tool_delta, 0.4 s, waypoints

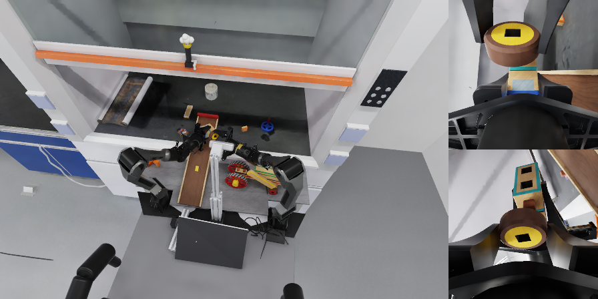R -38 948 752, -81 4 58, -19 92 -33, 51. L -76 972 809, 59 17 79, 3 97 -23, 31. Camera 1108, 1 82 58, 100 -1 0

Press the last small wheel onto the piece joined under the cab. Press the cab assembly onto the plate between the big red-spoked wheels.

R506506501499501501485 L500500500500500500484
